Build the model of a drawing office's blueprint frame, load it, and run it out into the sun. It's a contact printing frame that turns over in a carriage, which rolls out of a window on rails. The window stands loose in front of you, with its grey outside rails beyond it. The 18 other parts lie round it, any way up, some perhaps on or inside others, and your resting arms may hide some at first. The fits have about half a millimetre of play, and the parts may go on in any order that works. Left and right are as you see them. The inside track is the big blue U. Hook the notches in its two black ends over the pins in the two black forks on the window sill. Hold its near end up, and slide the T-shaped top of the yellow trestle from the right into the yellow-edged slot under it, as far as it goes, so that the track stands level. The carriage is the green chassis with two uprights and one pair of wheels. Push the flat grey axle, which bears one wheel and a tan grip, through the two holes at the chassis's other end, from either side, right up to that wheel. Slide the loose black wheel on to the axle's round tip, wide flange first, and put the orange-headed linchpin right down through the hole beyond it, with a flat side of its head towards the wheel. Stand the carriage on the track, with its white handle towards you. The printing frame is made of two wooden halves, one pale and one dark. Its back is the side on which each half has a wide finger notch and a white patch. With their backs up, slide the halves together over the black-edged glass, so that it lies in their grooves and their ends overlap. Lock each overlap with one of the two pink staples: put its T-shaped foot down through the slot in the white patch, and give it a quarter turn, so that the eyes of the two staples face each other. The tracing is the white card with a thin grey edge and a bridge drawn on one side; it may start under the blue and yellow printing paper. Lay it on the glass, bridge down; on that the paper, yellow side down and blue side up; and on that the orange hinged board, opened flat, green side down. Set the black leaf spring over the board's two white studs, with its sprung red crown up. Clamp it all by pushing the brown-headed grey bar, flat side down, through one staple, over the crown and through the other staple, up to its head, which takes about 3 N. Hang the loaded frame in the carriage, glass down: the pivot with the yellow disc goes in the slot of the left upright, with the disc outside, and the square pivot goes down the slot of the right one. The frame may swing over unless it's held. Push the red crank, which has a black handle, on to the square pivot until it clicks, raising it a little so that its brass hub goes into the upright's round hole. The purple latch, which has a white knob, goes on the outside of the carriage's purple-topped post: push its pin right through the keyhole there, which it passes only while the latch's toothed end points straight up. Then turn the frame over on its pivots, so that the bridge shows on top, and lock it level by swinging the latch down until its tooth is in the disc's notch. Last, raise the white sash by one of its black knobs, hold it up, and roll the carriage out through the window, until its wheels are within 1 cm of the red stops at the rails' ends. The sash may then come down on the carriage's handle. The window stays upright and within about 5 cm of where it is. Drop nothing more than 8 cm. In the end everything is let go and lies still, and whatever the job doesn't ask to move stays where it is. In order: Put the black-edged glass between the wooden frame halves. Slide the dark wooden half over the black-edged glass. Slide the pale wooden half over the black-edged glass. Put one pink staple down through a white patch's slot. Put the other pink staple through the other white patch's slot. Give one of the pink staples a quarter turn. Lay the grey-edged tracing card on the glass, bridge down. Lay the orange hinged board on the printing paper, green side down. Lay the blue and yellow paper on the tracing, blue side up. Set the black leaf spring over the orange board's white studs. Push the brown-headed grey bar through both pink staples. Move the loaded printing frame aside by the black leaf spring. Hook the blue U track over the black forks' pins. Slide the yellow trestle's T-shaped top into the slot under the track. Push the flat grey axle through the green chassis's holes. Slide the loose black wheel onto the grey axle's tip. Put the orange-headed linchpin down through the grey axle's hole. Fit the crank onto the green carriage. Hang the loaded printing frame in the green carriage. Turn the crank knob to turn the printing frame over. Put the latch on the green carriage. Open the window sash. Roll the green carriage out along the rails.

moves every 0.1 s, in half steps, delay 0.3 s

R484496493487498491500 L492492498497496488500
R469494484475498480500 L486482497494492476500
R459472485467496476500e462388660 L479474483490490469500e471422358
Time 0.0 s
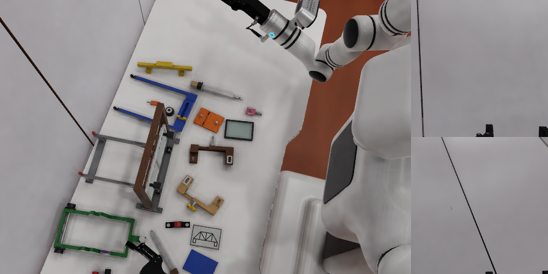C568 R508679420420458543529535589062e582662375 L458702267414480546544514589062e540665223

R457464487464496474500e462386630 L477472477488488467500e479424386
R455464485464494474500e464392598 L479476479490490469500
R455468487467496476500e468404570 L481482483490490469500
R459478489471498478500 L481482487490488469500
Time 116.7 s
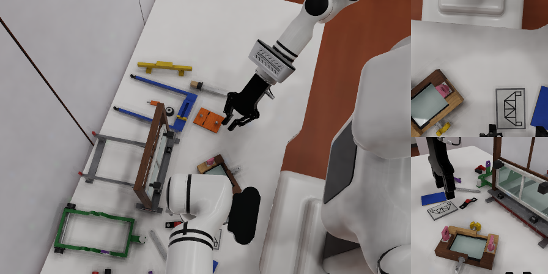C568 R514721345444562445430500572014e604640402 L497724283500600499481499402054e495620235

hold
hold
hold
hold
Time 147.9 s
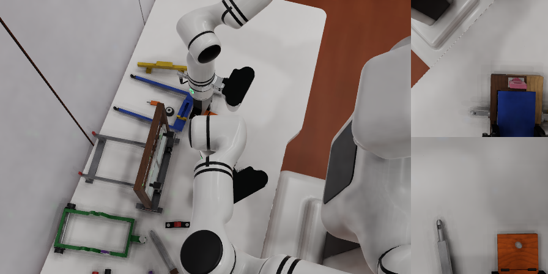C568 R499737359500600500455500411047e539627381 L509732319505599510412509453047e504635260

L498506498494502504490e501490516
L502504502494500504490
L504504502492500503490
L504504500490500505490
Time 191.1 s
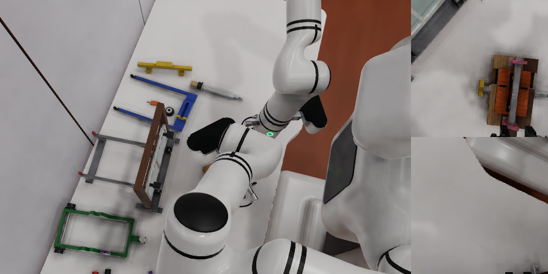C568 R525728329481598492511494401015e543627386 L517725305501600502588498548025e499609265

R491488542501530490500 L496496508
R494490536502524492500 L498496506
R494494528502514496500
R496496526502512496500 L502500496496502500500
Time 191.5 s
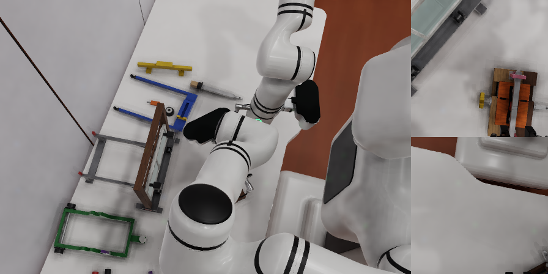C568 R523724334487599493488491401015e543622389 L515723309500600502588499547025e500609267

R496494526502516494500 L500500500
R496494528502518494500 L500498502
R496494530502516494500 L500498500
R496494530502516494500 L500498500
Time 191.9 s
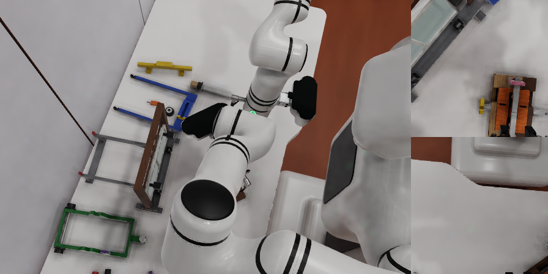C568 R523722336490599492479490403015e544620391 L514723311499600502589500546025e500609268

R497496524502510498500
R499500518 L504500492
R499502516e496490500 L505500490
R497502516e496490498 L505500490
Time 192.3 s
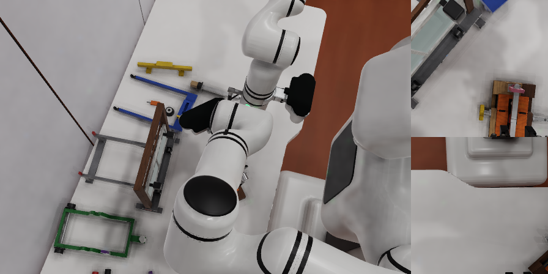C568 R522721339492599492471490405015e544619392 L513722313499600502589500546025e501609269

R497500516 L505500490
R497502514 L505502490
R497502516 L505502490
R497502516 L505500490
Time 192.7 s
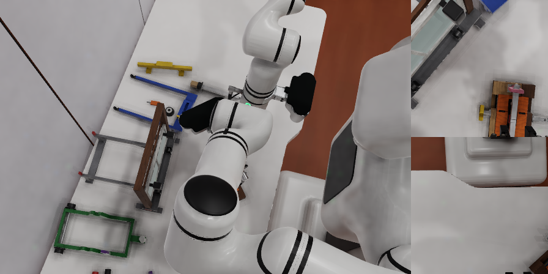C568 R523721339492599491471489405015e544618392 L513722313499600502589500546025e501609269

R499502514 L505500490
R499502514 L505502490
R499502514 L505502490
R499502514 L505500490
R499502514 L505500490
R499500512 L505502490
R500500508 L505502490
R500500506 L505500490
R500500504 L505500490
R500500504 L505500490
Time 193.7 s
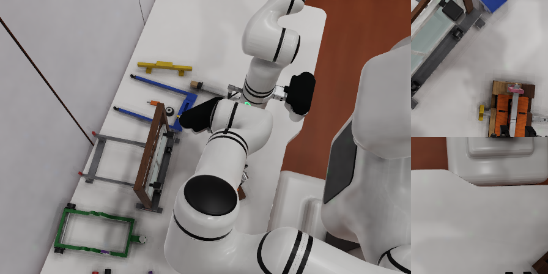C568 R522721340492599493470490405015e544618392 L513722313499600502589500546025e501609269

L505502490
L505502490
L502500492
L502500492
L502502492
L504502494
L504502494
L504502494
L502500494
L502500494
L502500494
L500500496
L500500496
L500500496
L502500496
L502500496
L500500496
L500500496
L502500496
L502500496
L500516504500506500500
L497528510498512500500
L500532508498510500500
L504520500
